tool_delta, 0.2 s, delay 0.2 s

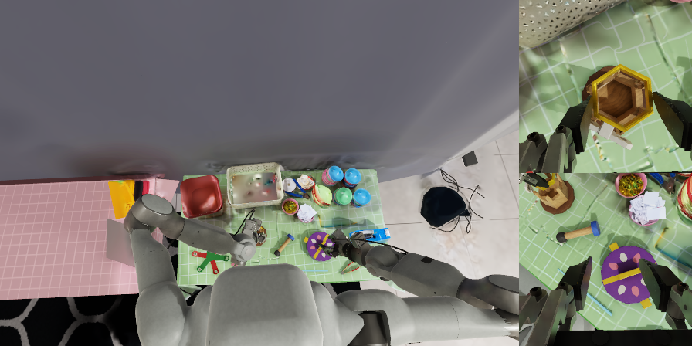R 247 1278 194, -40 86 32, 78 13 61, 51. L -33 1396 255, 13 94 33, 95 -3 -31, 58. Camera 1486, -1 93 36, 100 1 0

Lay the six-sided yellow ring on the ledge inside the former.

R513491489528499518494 L488496521500499500459
